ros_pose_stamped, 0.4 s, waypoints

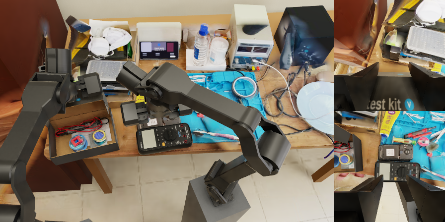R 231 -112 173, 31 -4 -95, -14 -99 0, 42. L 390 97 200, 66 -6 -75, -8 -100 0, 55. Camera -179 10 859, 51 -19 -84, -36 -93 0
right_pose: {position: {x: 0.2309, y: -0.1123, z: 0.1725}, orientation: {x: 0.985, y: -0.070, z: 0.157, w: 0.009}}
right_gripper: {position: 0.0420}
left_pose: {position: {x: 0.3903, y: 0.0975, z: 0.2005}, orientation: {x: 0.934, y: -0.039, z: 0.354, w: 0.017}}
left_gripper: {position: 0.0548}

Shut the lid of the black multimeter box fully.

right_pose: {position: {x: 0.2311, y: -0.1122, z: 0.1727}, orientation: {x: 0.986, y: -0.066, z: 0.155, w: 0.008}}
right_gripper: {position: 0.0431}
left_pose: {position: {x: 0.3698, y: 0.0999, z: 0.1905}, orientation: {x: 0.941, y: -0.039, z: 0.336, w: 0.017}}
left_gripper: {position: 0.0558}
